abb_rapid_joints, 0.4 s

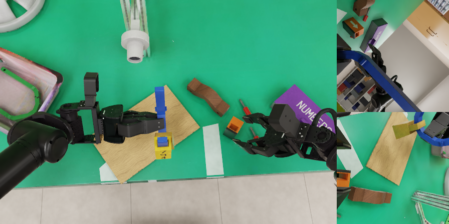R joints -25 -68 49 -110 -45 24 27, 447 -197 116, 37 67 -64, 88 -48 1, 61. L joints -54 38 -89 -68 95 9 -58, 467 16 160, 1 -100 0, -71 -1 70, 12. Camera 207 4 978, 33 -1 -94, -4 -100 0
T_ROB_R: MoveAbsJ [-24.7,-67.6,49.2,-110.3,-45.3,24.0,26.6], vmax, fine, tool0;
T_ROB_R: g_MoveTo 60.9;
T_ROB_L: MoveAbsJ [-54.4,37.5,-89.0,-68.4,95.1,9.2,-58.0], vmax, fine, tool0;
T_ROB_L: g_MoveTo 12.1;

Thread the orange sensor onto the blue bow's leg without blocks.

T_ROB_R: MoveAbsJ [-22.5,-66.4,49.5,-105.8,-44.7,21.0,24.9], vmax, fine, tool0;
T_ROB_R: g_MoveTo 62.0;
T_ROB_L: g_MoveTo 0.0;
